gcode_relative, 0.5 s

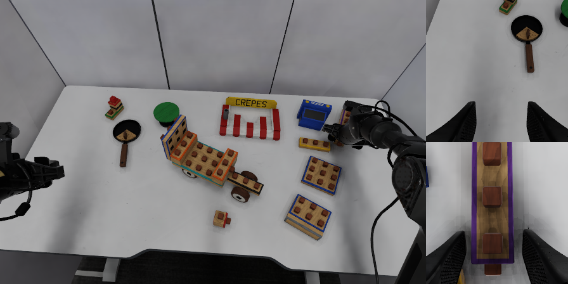R 517 -386 26, 44 -19 -88, -37 -93 2, 47. L 236 347 250, 62 12 -77, 17 -98 -1, 42. Camera 20 -8 695, 56 4 -83, 7 -100 0

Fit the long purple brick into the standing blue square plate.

T1 G91 G1 X3.1 Y-1.7 Z-5.3 A-0.3 B0.2 C0.1 S3.0
T2 G91 G1 X0.0 Y0.0 Z0.0 A0.0 B0.0 C0.0 S43.2
